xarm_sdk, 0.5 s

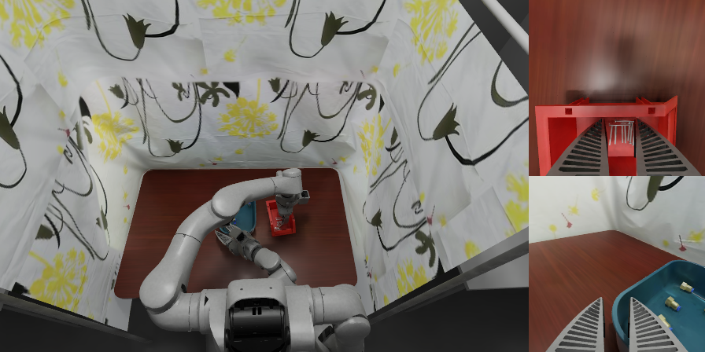R 402 145 62, 63 62 -46, 73 -68 9, 34. L 463 -133 24, 0 0 -100, -99 -13 0, 38. Camera -135 -3 1289, 55 -4 -83, -5 -100 1
right.set_servo_cartesian([402.3, 144.9, 61.9, 169.3, -62.1, 56.7])
right.set_gripper_position(241)
left.set_servo_cartesian([463.4, -132.8, 23.8, -179.9, 0.1, -82.7])
left.set_gripper_position(271)

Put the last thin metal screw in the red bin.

right.set_servo_cartesian([391.8, 135.6, 114.9, 169.3, -62.1, 56.6])
right.set_gripper_position(254)
left.set_servo_cartesian([463.8, -133.4, 95.0, -179.8, 0.1, -82.9])
left.set_gripper_position(272)
